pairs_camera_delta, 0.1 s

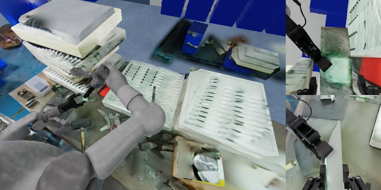R -371 -2 765, -68 44 59, 13 -71 69, 25. L -409 25 776, 78 -51 36, 10 67 73, 64. Camera 888, 1 -53 -85

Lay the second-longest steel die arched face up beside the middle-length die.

R: position x=+0 y=+0 z=+0 grip=-25 | L: position x=+5 y=-4 z=+2 rotation rx=+0.1 ry=-0.4 rz=+0.2 grip=+1
